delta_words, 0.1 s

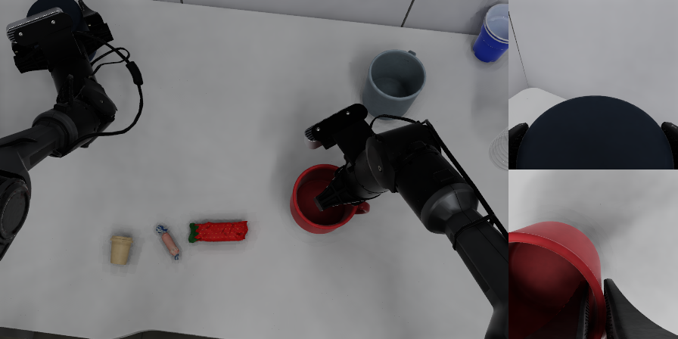R 137 774 243, -10 98 15, 86 1 51, 9. L -311 751 506, -39 27 88, 92 0 40, 86. Camera 874, 0 95 33, 100 0 0

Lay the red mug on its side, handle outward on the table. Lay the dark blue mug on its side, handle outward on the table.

R right 0 tipaway 0 close 9 L right 3 up 1 cw 1 close 41
